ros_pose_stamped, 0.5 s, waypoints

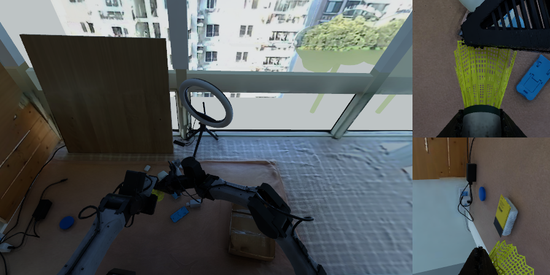R 339 241 141, 1 95 -31, 2 -31 -95, 2. L 272 255 149, 46 -13 -88, -25 -97 1, 25. Camera -89 73 902, 68 -4 -73, -3 -100 3
right_pose: {position: {x: 0.3388, y: 0.2408, z: 0.1414}, orientation: {x: -0.810, y: -0.003, z: -0.011, w: 0.586}}
right_gripper: {position: 0.0019}
left_pose: {position: {x: 0.2718, y: 0.2554, z: 0.1491}, orientation: {x: 0.961, y: -0.121, z: 0.246, w: 0.038}}
left_gripper: {position: 0.0251}

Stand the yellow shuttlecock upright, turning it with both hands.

right_pose: {position: {x: 0.3369, y: 0.2371, z: 0.1265}, orientation: {x: -0.820, y: 0.004, z: 0.001, w: 0.572}}
right_gripper: {position: 0.0023}
left_pose: {position: {x: 0.2743, y: 0.2566, z: 0.1500}, orientation: {x: 0.960, y: -0.120, z: 0.252, w: 0.034}}
left_gripper: {position: 0.0212}
